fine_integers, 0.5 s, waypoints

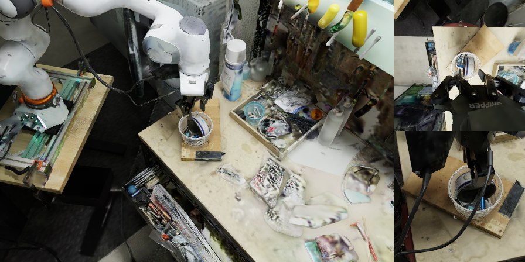R 625 -61 143, 2 -2 -100, 60 80 -1, 55. Camera 791 -768 1068, -13 56 -82, 98 22 0
62522,-6062,14313,9843,29570,-256,5528

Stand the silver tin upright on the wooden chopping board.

63616,-6184,9258,10685,29634,-351,5565
